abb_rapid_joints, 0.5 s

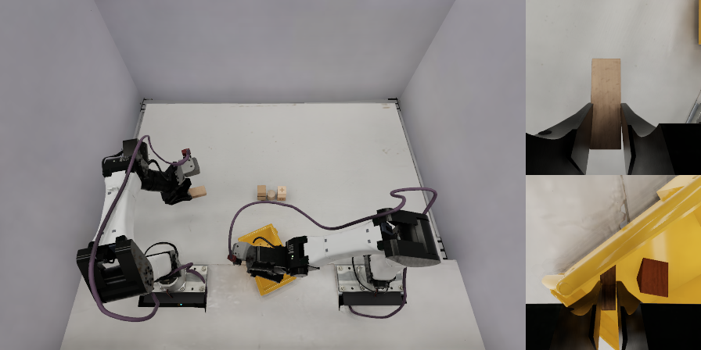R joints 87 93 47 -20 4 15, 12 11 33, 7 41 -91, 97 -22 -2, 15. L joints 12 69 58 -67 45 79, 226 260 168, 26 -65 -71, -92 -38 1, 30. Camera -169 29 963, 50 0 -87, 0 -100 0
T_ROB_R: MoveAbsJ [87.3,92.6,47.3,-19.6,4.1,14.6], vmax, fine, tool0;
T_ROB_R: g_MoveTo 14.7;
T_ROB_L: MoveAbsJ [12.4,69.1,57.8,-67.5,44.8,79.1], vmax, fine, tool0;
T_ROB_L: g_MoveTo 29.7;

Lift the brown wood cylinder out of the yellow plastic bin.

T_ROB_R: MoveAbsJ [87.5,89.1,50.2,-26.2,4.4,14.5], vmax, fine, tool0;
T_ROB_R: g_MoveTo 0.0;
T_ROB_L: MoveAbsJ [-3.6,71.6,55.6,-53.8,47.4,67.7], vmax, fine, tool0;
T_ROB_L: g_MoveTo 0.0;
